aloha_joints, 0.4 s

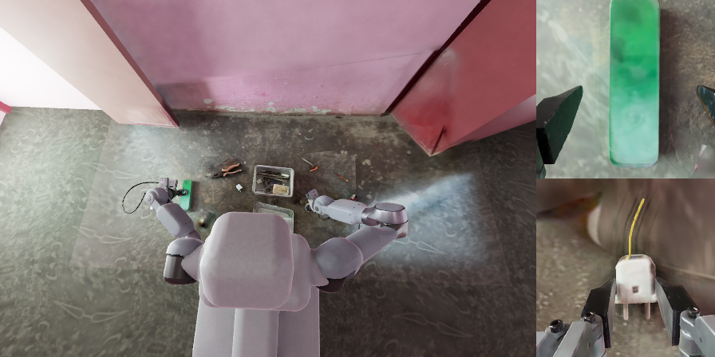R joints -13 37 -83 87 86 -22 19, 316 -276 15, 15 8 -98, 46 -89 0, 32. L joints 60 -84 -77 -85 61 43 72, 360 511 114, 34 1 -94, 4 -100 0, 84. Camera 40 -36 1433, 30 2 -95, 4 -100 -1
[1.044, -1.464, -1.349, -1.488, 1.065, 0.742, 1.263, 0.83, -0.230, 0.649, -1.440, 1.522, 1.500, -0.381, 0.338, 0.31]

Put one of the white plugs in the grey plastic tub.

[1.044, -1.464, -1.352, -1.488, 1.067, 0.743, 1.265, 0.84, -0.156, 0.547, -1.431, 1.685, 1.525, -0.456, 0.390, 0.00]
